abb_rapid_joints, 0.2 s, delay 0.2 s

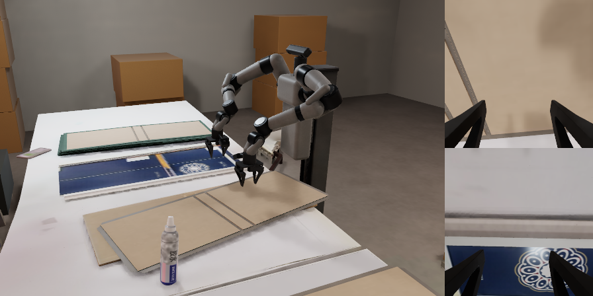R joints -57 35 -74 -115 -9 67 -64, 390 -60 116, 0 0 -100, 100 4 0, 61. L joints -51 75 -67 -118 -3 39 -57, 375 286 112, 2 1 -100, -99 -10 -2, 61. Camera 1024 1688 829, -33 -88 -34, -94 35 0
T_ROB_R: MoveAbsJ [-56.7,35.0,-74.3,-114.6,-9.5,66.6,-63.8], vmax, fine, tool0;
T_ROB_R: g_MoveTo 61.3;
T_ROB_L: MoveAbsJ [-51.1,74.6,-67.4,-118.4,-2.6,38.9,-56.8], vmax, fine, tool0;
T_ROB_L: g_MoveTo 61.2;

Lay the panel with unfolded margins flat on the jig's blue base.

T_ROB_R: MoveAbsJ [-57.1,22.7,-73.6,-102.4,-11.8,64.8,-67.0], vmax, fine, tool0;
T_ROB_R: g_MoveTo 61.7;
T_ROB_L: MoveAbsJ [-48.4,72.7,-63.5,-109.6,-2.7,33.2,-58.2], vmax, fine, tool0;
T_ROB_L: g_MoveTo 62.0;
